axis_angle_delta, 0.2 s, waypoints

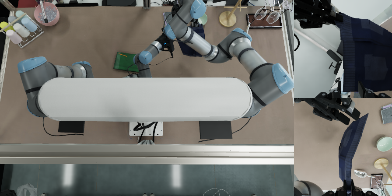R 522 -314 478, -5 -46 -88, 99 -11 0, 12. L 543 -187 370, 74 -62 -26, -54 -31 -79, 41. Camera -143 -22 1530, 20 1 -98, 0 -100 -1

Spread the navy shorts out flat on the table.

right position: 0.0 0.0 0.0; gripper: 0.0
left position: 2.7 -1.8 -0.3; rotation: 0.32 0.87 -0.38 4.4; gripper: 4.2
